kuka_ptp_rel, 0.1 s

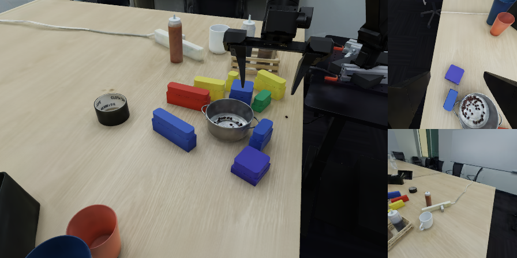R joints 4 129 122 -51 -26 -35, 548 117 199, 44 47 -77, 73 -69 0, 86. Camera 869 414 458, -36 -66 -66, -88 48 0

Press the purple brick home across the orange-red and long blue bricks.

PTP_REL {A1 0.07, A2 0.93, A3 0.58, A4 -0.21, A5 0.18, A6 -0.45}
